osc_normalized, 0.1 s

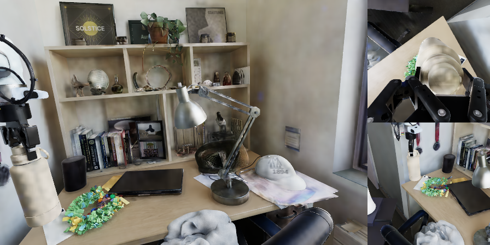R 318 277 319, 0 0 -100, -4 100 0, 69. Camera 59 -393 489, 89 42 -19, 42 -91 -7

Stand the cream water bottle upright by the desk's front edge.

[0.005, -0.005, -0.003, -0.001, -0.001, -0.003, 0.35]
